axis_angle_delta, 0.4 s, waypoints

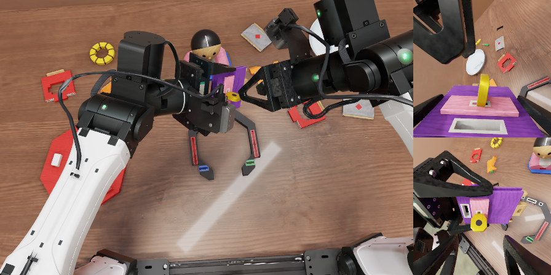R 289 -32 325, 18 70 -69, 44 -69 -58, 50. L 312 12 287, 28 -84 -47, -70 16 -70, 80. Camera 30 52 850, 33 0 -94, -6 -100 -2

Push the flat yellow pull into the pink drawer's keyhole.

right position: -1.7 -5.4 -4.7; rotation: -0.83 -0.55 -0.02 13.7; gripper: 6.0
left position: -0.9 2.8 0.0; rotation: 0.05 0.76 0.64 13.8; gripper: 4.0
